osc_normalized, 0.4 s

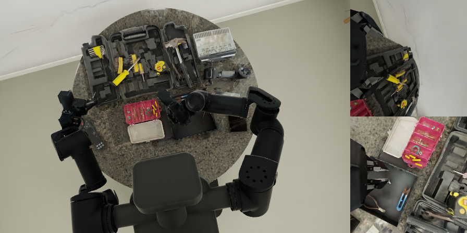R 275 -69 77, 2 3 -100, 47 -88 -2, 23. L 460 324 144, 77 -24 -59, -28 -96 2, 107. Camera 194 -41 1270, 7 -2 -100, -18 -98 0

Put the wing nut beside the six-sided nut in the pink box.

[-0.035, -0.115, -0.056, -0.029, 0.012, -0.140, 0.57, 0.000, 0.000, 0.000, 0.000, 0.000, 0.000, -1.00]
